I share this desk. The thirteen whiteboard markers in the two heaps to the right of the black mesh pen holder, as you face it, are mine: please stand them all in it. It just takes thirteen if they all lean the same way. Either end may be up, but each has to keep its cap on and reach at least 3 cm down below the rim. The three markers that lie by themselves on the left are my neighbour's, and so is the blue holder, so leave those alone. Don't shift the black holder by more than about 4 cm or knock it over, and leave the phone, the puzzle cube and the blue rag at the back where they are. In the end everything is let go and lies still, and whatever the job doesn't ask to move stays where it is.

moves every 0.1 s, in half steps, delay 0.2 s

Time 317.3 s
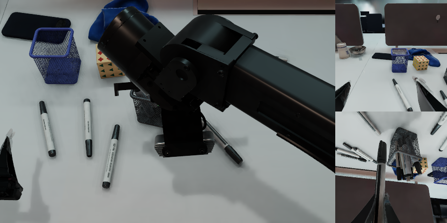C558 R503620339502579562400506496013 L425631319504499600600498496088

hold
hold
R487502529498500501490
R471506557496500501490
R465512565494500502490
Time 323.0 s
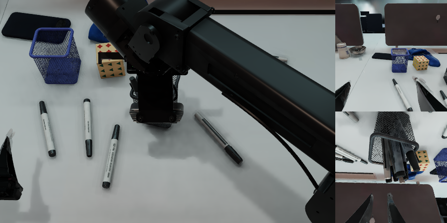C558 R495627355499581559400496504022 L425631319504499600600498496088

R555532520483564555500
R550532521484564557500
R548530521484562557500
R549530522484562557500
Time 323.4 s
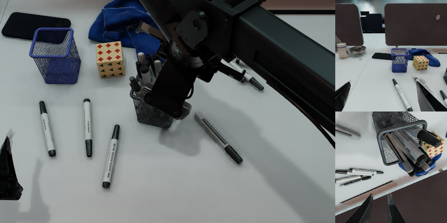C558 R508630358494586551415469543022 L425631319504499600600498496088

R549532522483562555500
R548534521483562555500
R548536521483564555500
R546536522483562555500
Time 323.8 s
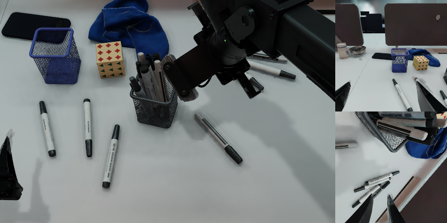C558 R520635362486587547453453574022 L425631319504499600600498496088

R546536525481562556500
R546536525480560555500
R547538523480560555500
R547540523480560555500
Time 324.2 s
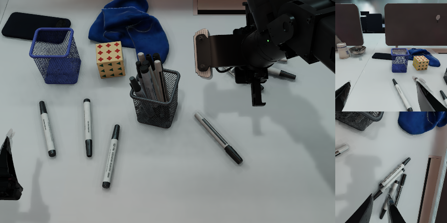C558 R531643365476586544502455589022 L425631319504499600600498496088

R546540522478558556500
R545538523480556555500
R543542522479552553500
R532538518482540545500
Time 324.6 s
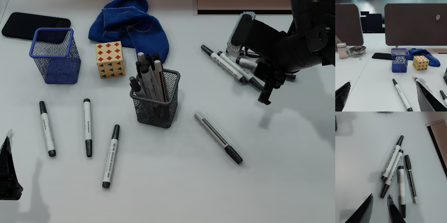C558 R543650369466583545549474583022 L425631319504499600600498496088

R521528514485530535500
R508516509492516522500
R497510503496506511500
R493508501
